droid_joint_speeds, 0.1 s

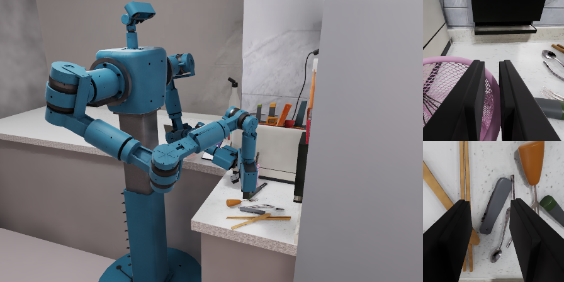R joints 159 -89 23 67 73 -91 36, 509 -118 108, -8 24 -97, -39 88 26, 27. L joints 79 90 123 102 32 -47 141, 469 120 96, 95 -10 -29, -10 -99 1, 9. Camera 746 -1150 695, -32 88 -34, 94 34 0

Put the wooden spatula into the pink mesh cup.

[-0.32, -0.07, 0.25, 0.14, -0.96, -0.48, -1.04, 0.62, 0.00, 0.00, 0.00, 0.00, 0.00, 0.00, 0.00, 0.92]
